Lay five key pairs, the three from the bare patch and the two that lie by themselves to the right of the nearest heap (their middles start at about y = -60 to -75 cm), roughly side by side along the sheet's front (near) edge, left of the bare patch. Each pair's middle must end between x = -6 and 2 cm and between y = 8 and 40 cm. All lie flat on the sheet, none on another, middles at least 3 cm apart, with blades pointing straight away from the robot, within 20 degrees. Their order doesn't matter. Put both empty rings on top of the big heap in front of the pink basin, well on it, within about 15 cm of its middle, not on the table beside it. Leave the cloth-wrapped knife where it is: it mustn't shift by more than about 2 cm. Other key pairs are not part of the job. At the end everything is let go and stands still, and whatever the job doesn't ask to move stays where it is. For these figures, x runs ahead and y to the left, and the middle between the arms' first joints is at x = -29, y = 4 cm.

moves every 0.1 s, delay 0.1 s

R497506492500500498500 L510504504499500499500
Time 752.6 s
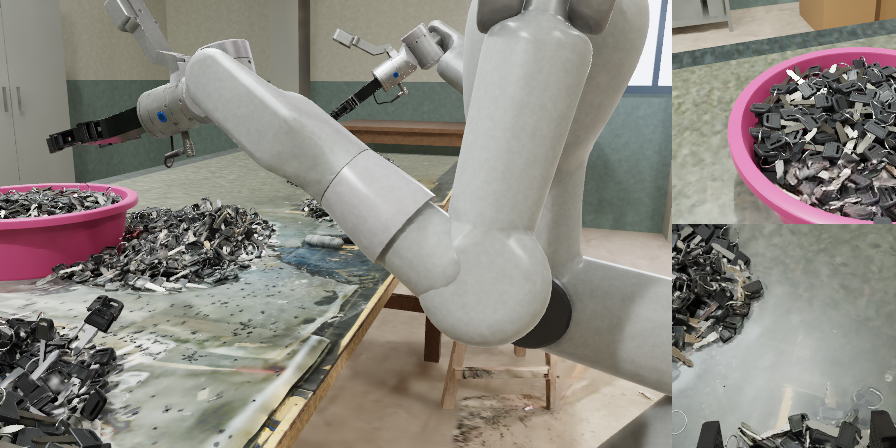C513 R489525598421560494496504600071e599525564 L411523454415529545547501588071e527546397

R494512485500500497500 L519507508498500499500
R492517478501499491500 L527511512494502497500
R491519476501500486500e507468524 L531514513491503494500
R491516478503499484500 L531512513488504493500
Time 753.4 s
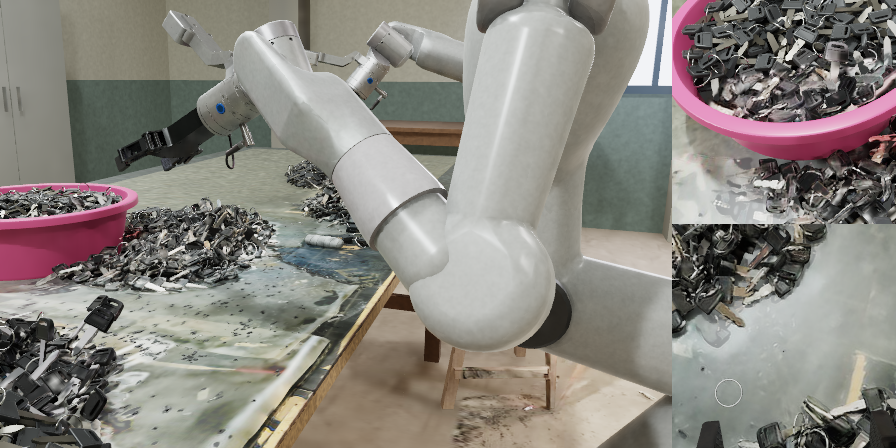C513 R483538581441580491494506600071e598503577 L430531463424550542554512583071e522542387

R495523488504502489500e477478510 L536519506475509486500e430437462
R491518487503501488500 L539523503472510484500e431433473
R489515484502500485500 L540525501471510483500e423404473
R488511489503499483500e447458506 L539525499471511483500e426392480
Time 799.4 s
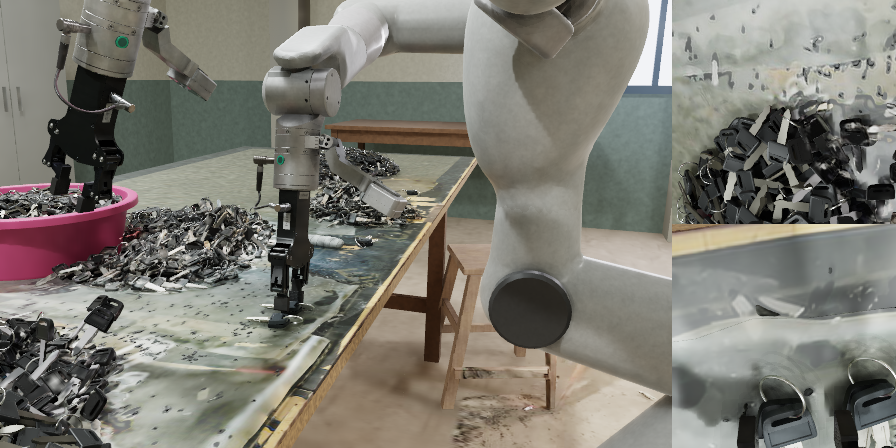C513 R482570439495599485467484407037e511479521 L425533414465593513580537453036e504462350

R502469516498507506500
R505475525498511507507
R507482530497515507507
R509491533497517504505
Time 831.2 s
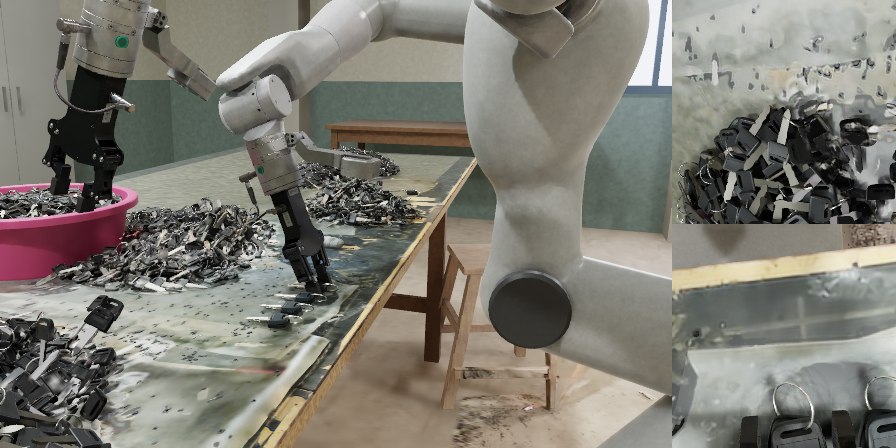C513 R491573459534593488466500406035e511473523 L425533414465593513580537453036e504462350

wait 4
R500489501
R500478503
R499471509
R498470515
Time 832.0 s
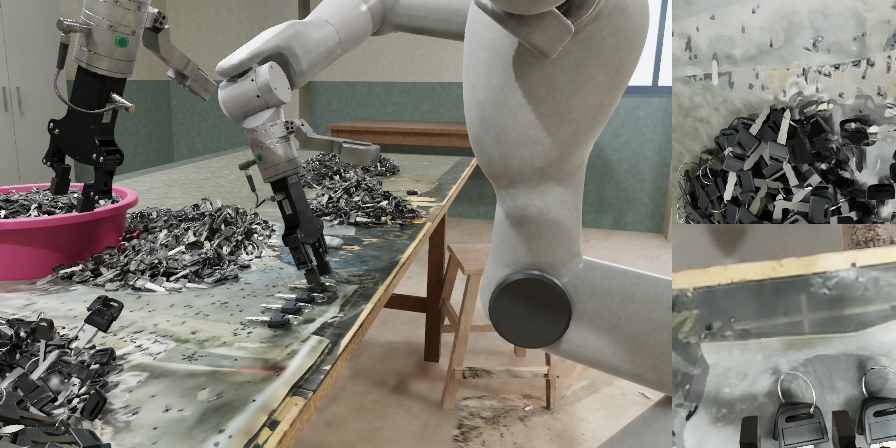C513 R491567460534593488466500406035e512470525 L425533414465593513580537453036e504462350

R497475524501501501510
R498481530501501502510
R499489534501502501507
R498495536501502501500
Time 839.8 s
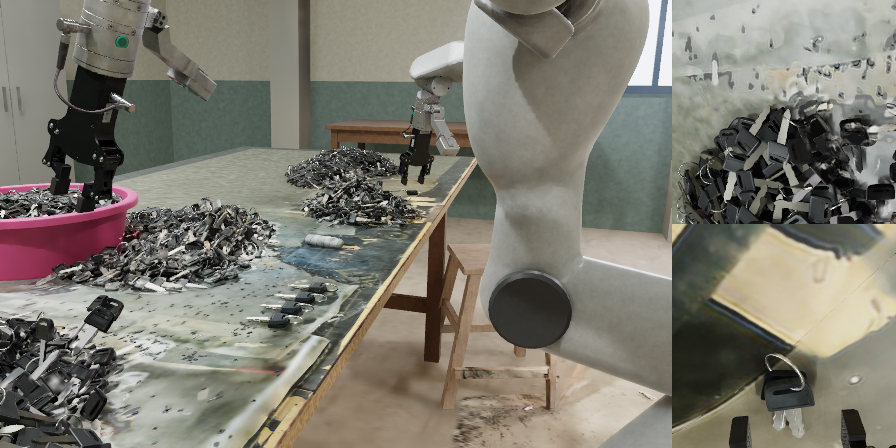C513 R545567650488597522411499455044e604476581 L425533414465593513580537453036e504462350

R501508501
R501507500
R500507500
R501507500
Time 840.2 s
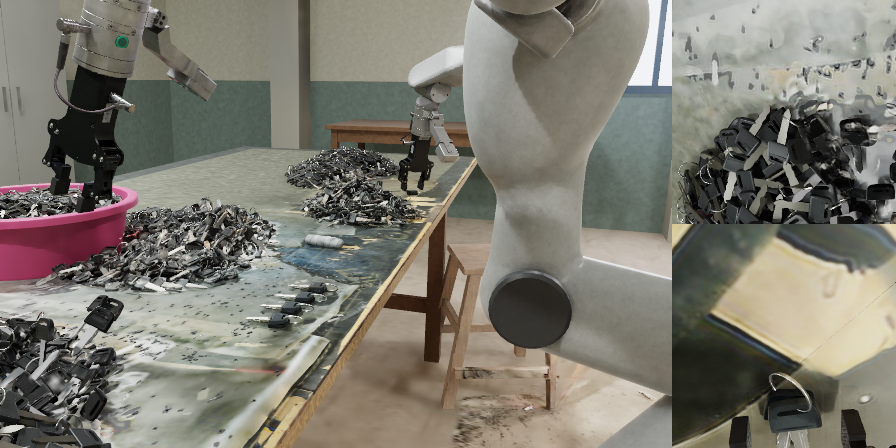C513 R545570651489597522411500455044e601475582 L425533414465593513580537453036e504462350

R500506500e498505501
R500505500e499505500
R505509498
R507510498
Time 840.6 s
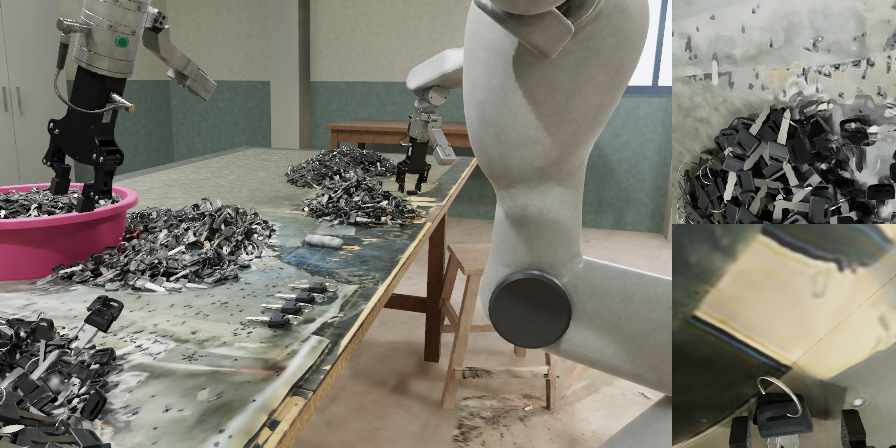C513 R544572651488597522411500454044e600476582 L425533414465593513580537453036e504462350

R501505500
R500502500
hold
R500501500499501500473
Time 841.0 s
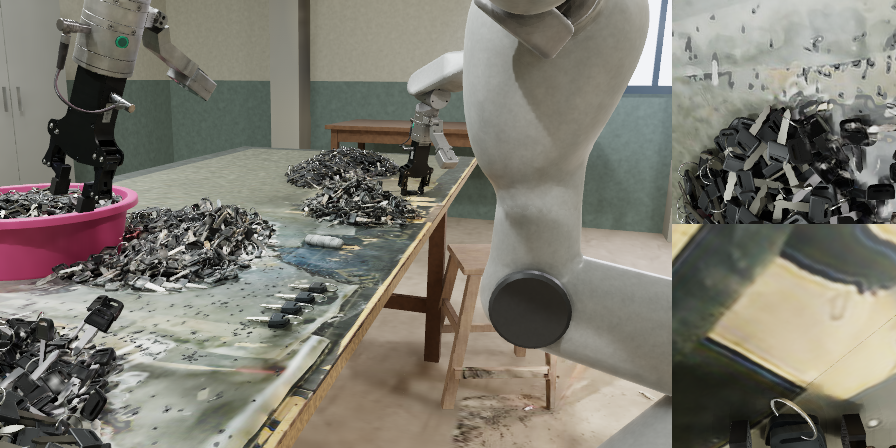C513 R545574651489597522411500455044e599476582 L425533414465593513580537453036e504462350

R500501499499501500473
R500501499500500500482
R500500499500500500490
R500500499500500500490
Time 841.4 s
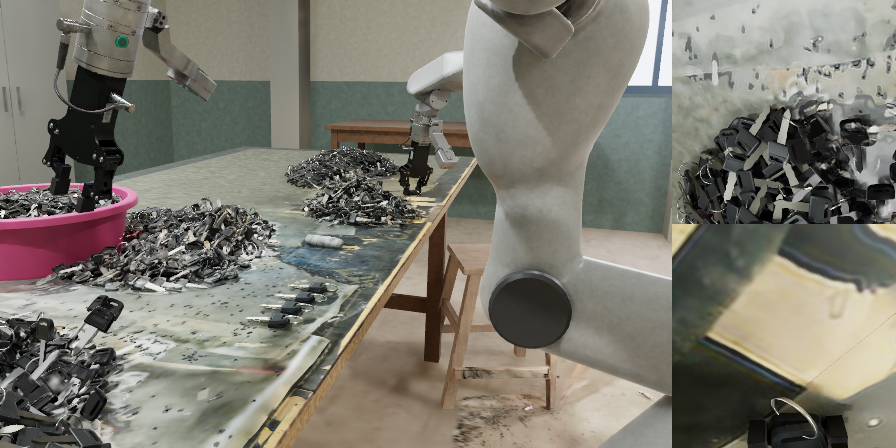C513 R545574651489597522411500455028e599476582 L425533414465593513580537453036e504462350

R500500499500500500490
hold
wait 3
R500490500
R499480500
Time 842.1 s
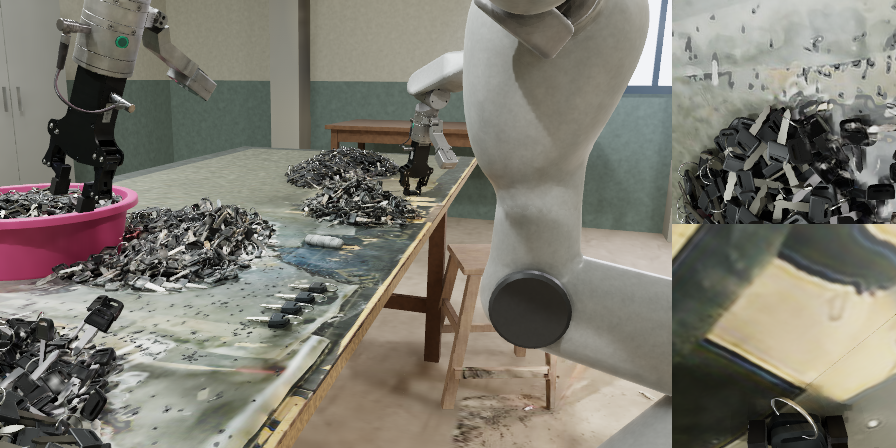C513 R545573651490597522411501455028e600476582 L425533414465593513580537453036e504462350

R495469500
R492464498
R488463496
R485464494500499502490
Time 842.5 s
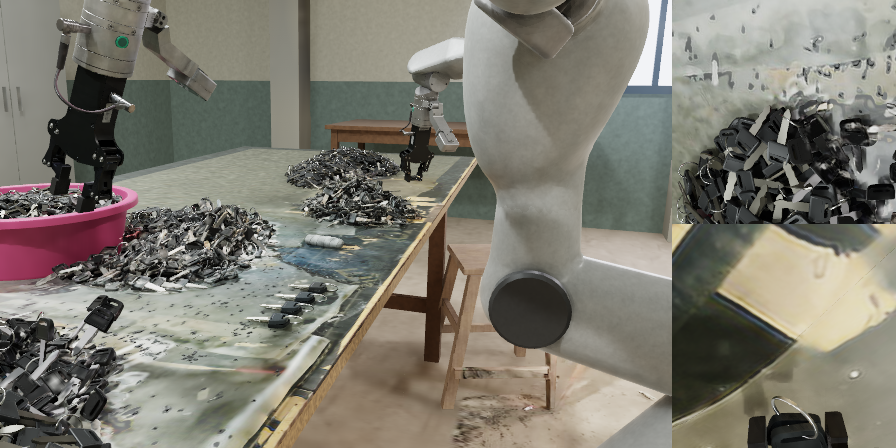C513 R545562650491597521411501455028e604476581 L425533414465593513580537453036e504462350

R480468490500498502490
R477472487501498501490
R474480483500497501490
R470486481500497501490
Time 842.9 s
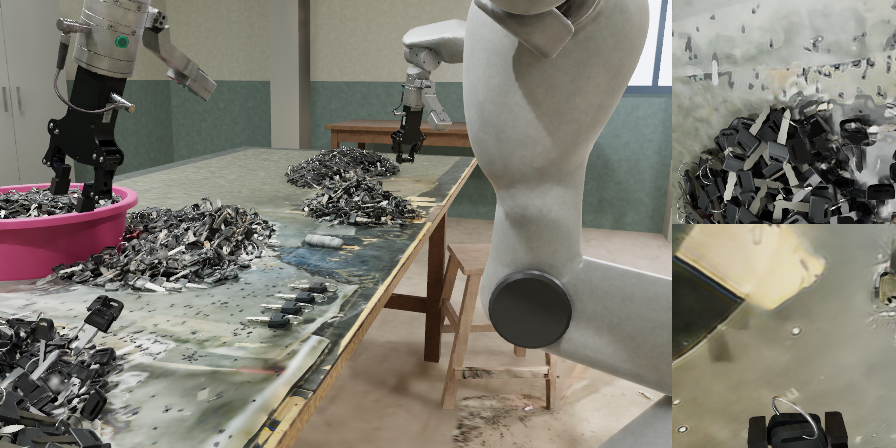C513 R538551644490597521412500453028e604476581 L425533414465593513580537453036e504462350

R470490480501497500490
R470491478501496500490
R471493477500495501490
R471494476500495501490
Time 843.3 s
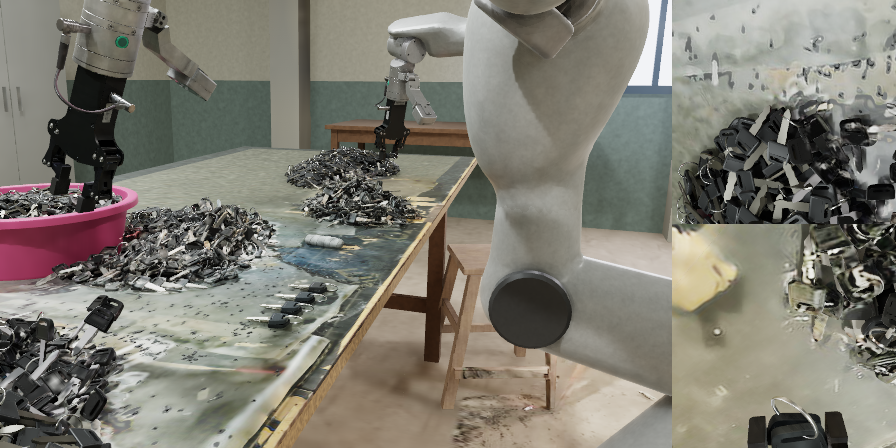C513 R526548635489597520414500449028e601475582 L425533414465593513580537453036e504462350

R473495475501495500490
R474496474501495500490
R476497473500495500490
R477498472500495500490
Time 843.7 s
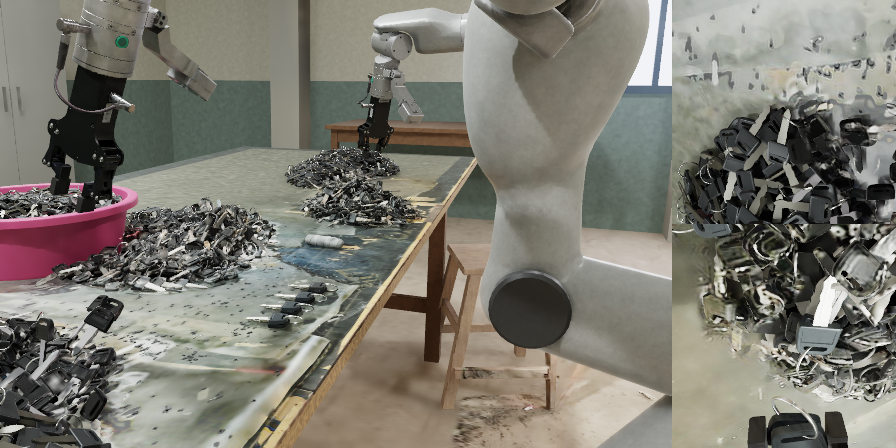C513 R516546625487597519417500444028e597473582 L425533414465593513580537453036e504462350

R478499471500495500490
R479500470500495499490
R481500470501495499490e489502502
R482500469501495500490e490503501
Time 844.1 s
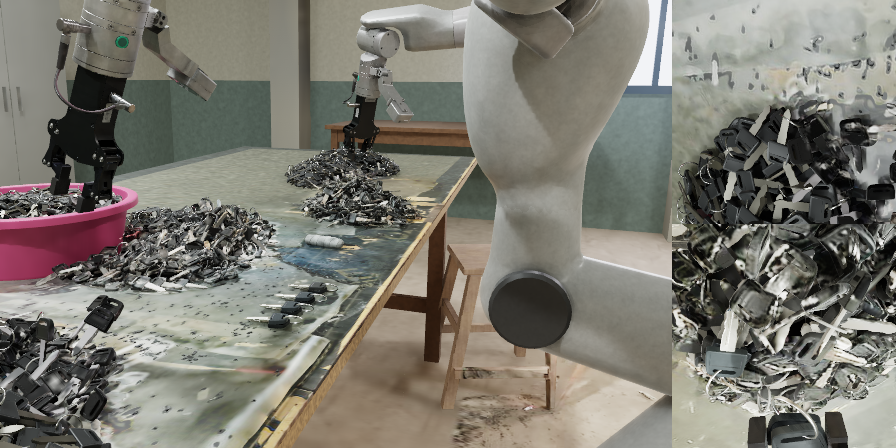C513 R507545613486597518421500438028e593471583 L425533414465593513580537453036e504462350

R485504466499495499490
R486502466500495499490
R487500466500495500490
R489500465500495500490
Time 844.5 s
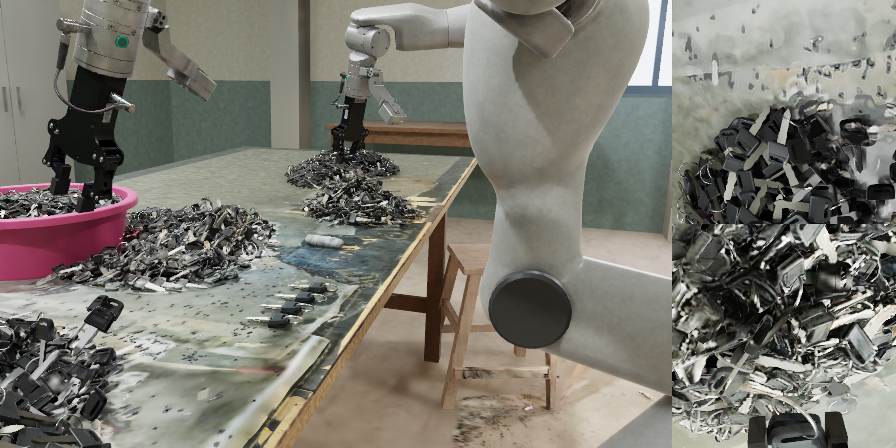C513 R501546599485597517426500433028e589472583 L425533414465593513580537453036e504462350

R490500466500495500490
R491500465500495500490
R493501465500495500490
R493502464500495500490
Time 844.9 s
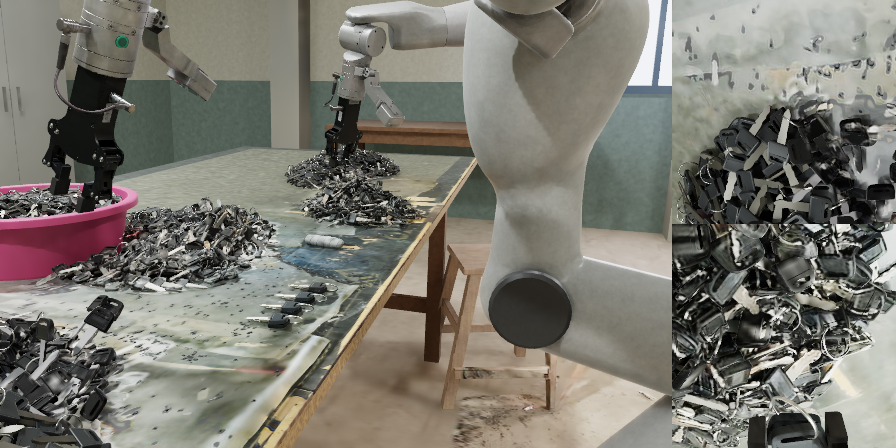C513 R497546585484597515430500429028e586471584 L425533414465593513580537453036e504462350

R494503464501495500490
R495503464501495500490
R496504464500495500490
R497504464500495500490
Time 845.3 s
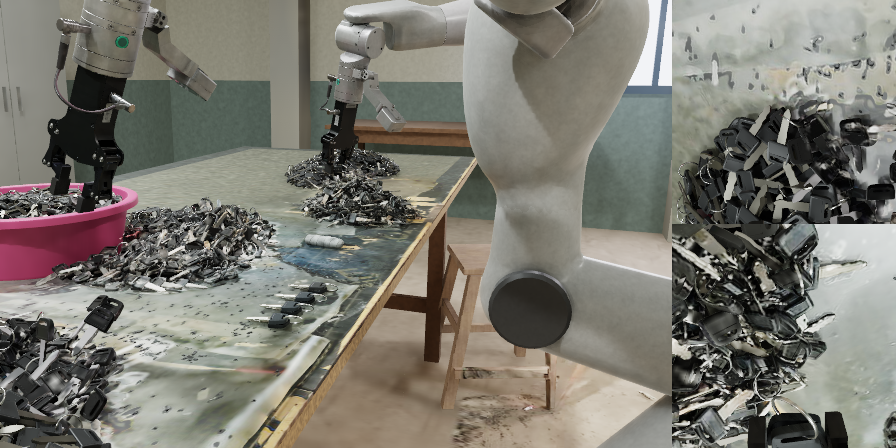C513 R495548571483597515435500424028e581470584 L425533414465593513580537453036e504462350

R497504463500495500490
R497504463500495500490e481489497
R497505464500495500490e480487496
R496503465501494501490
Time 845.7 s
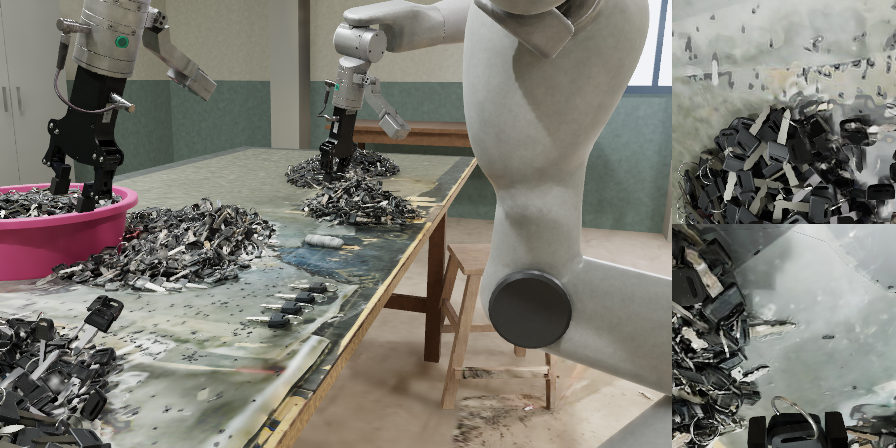C513 R494550556483598513439500420028e575468583 L425533414465593513580537453036e504462350

R496503464501494501490
R498505464500495500490
R498506464500495500490
R498506463500494500490e472488489
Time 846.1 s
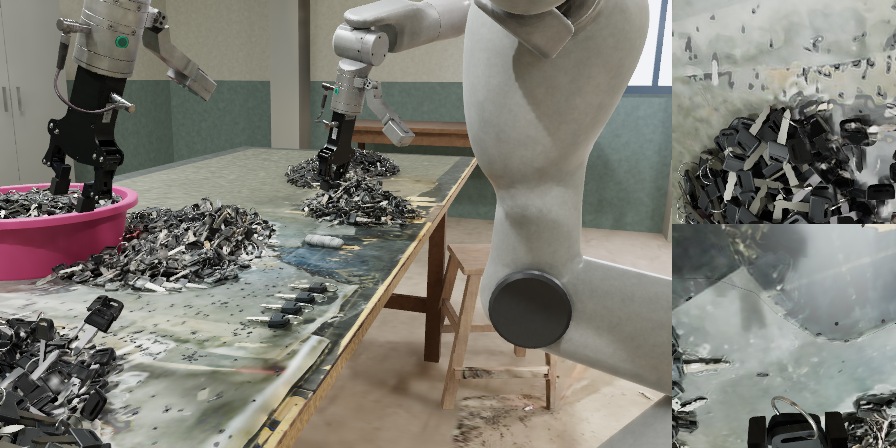C513 R493552542481597512445500417028e566465581 L425533414465593513580537453036e504462350

R498506462500494500490e470486487
R497504465501495501490
R498504464501495501490
R499505463500494500490
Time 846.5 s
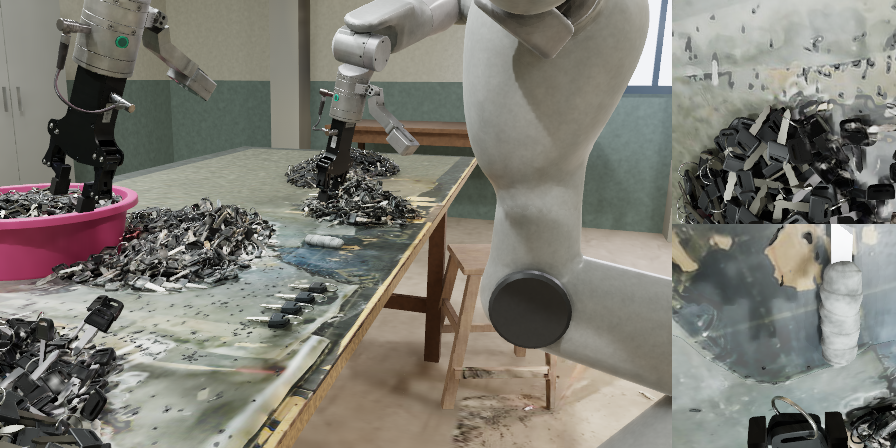C513 R492554527480597511450500413028e555461576 L425533414465593513580537453036e504462350

R499505462500494500490e468489479
R499505462500495500490e468487476
R498503464502494501490
R498503464501495501490
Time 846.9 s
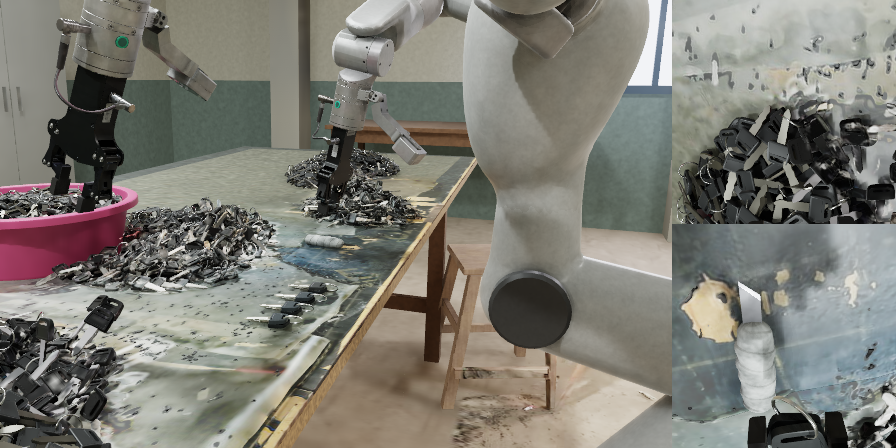C513 R493556512479597510456500410028e543458569 L425533414465593513580537453036e504462350

R499503463500495501490
R499504463500496500490e473492470
R500503462500496500490e473490467
R497501464501496502490
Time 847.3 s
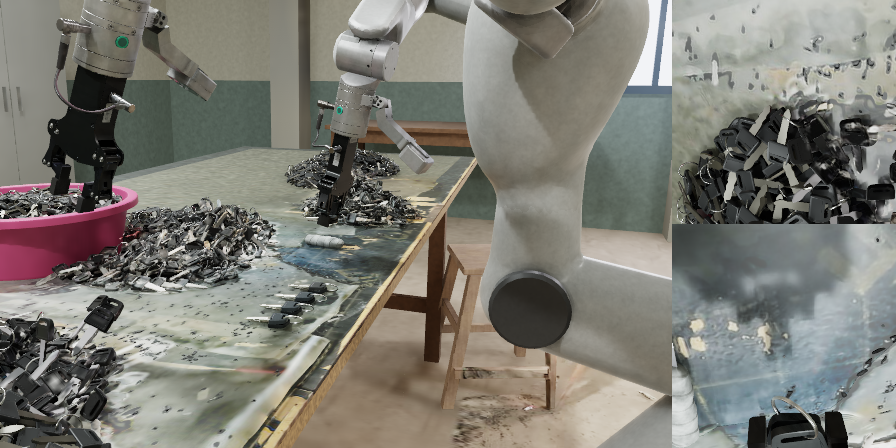C513 R493558497479597508462500408028e532457559 L425533414465593513580537453036e504462350

R499501463501497501490
R501501462
R502506463500498500490e480498464
R502511465e482499464
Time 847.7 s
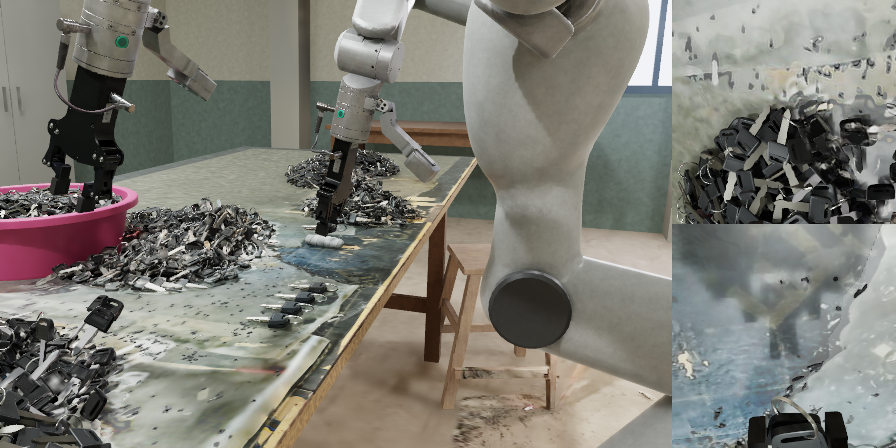C513 R493559482478597508464500407028e523457547 L425533414465593513580537453036e504462350

R499507480
R499511485500498501490
R499516486
R501517487
